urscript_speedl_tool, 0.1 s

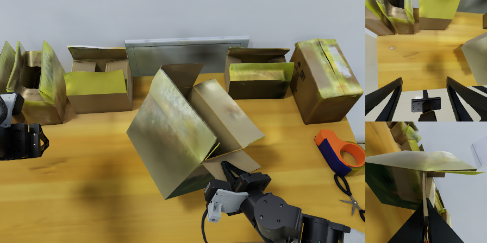R 96 632 269, -45 24 86, 33 -85 41, 2. L -338 589 304, 6 91 42, 99 -9 5, 83. Camera 880, 0 85 52, 100 0 0

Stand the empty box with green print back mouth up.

speedl(in_tool([-0.060, -0.018, -0.043, 0.42, 0.49, 0.51]), a=5) # right
rq_move(255) # right
speedl(in_tool([-0.123, 0.070, 0.076, -0.90, -0.05, -0.42]), a=5) # left
rq_move(105) # left
